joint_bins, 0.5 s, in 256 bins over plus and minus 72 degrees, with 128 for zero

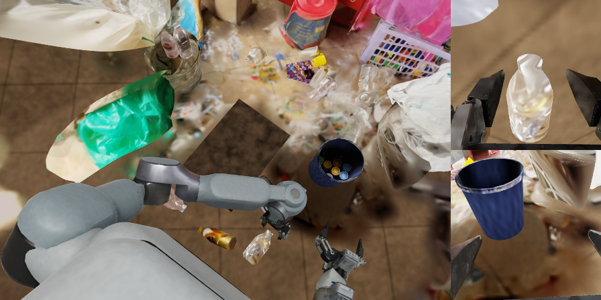R joints -103 65 29 110 21 -2 1, 377 -264 218, 89 13 -44, 14 -99 0, 101. L joints 37 -85 36 -71 -123 39 -77, 263 -104 58, -23 -13 -96, -7 -99 15, 60. Camera 141 6 1193, 23 17 -96, 59 -81 0

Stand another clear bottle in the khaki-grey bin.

128 128 128 128 128 128 128 255 121 129 143 136 124 121 142 46
